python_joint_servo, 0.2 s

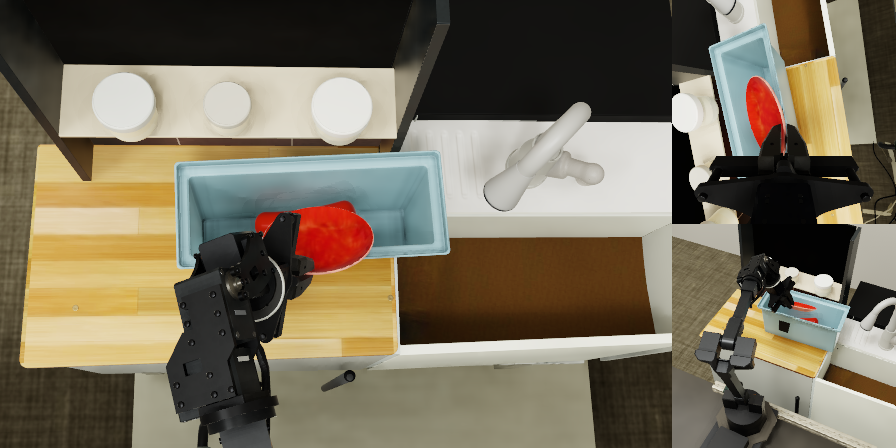R joints 14 -17 18 -26 81 -59, 260 -3 209, 27 -32 -91, -93 16 -34, 5. Camera 147 9 850, 23 -7 -97, -2 -100 7
arm.servo_j([0.250, -0.289, 0.306, -0.456, 1.409, -1.025])
arm.gripper.move(0.005)

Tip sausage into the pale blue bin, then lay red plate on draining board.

arm.servo_j([0.235, -0.216, 0.226, -0.434, 1.495, -1.074])
arm.gripper.move(0.000)
